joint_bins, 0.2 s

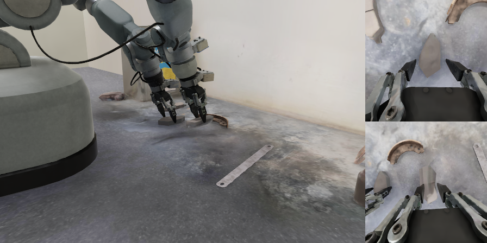R joints -39 50 -41 95 91 -23 54, 384 -150 71, 34 2 -94, 5 -100 0, 35. L joints 28 -68 62 -80 -103 3 -59, 373 34 19, 34 1 -94, 5 -100 0, 74. Camera -154 -906 382, 50 80 -33, 85 -53 -1

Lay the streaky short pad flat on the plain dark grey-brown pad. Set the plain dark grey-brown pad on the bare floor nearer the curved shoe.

128 128 128 128 128 128 128 0 128 128 128 127 128 128 128 187
